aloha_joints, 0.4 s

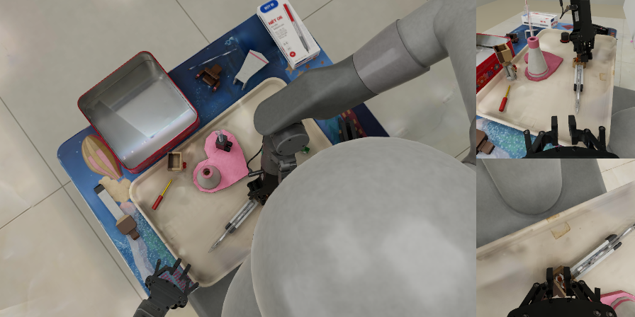R joints 46 28 -111 -85 -24 -9 41, 163 -41 30, -28 28 -92, 33 93 18, 14. L joints 25 32 17 -57 -12 -51 -50, 149 181 64, 38 -86 -34, -92 -40 0, 15. Camera 107 74 1241, 13 -9 -99, -59 -81 0
[0.436, 0.563, 0.301, -1.002, -0.216, -0.895, -0.866, 0.21, 0.809, 0.492, -1.930, -1.478, -0.426, -0.155, 0.717, 0.20]

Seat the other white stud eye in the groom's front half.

[0.436, 0.563, 0.301, -1.002, -0.216, -0.895, -0.866, 0.20, 0.805, 0.483, -1.931, -1.463, -0.429, -0.164, 0.712, 0.19]
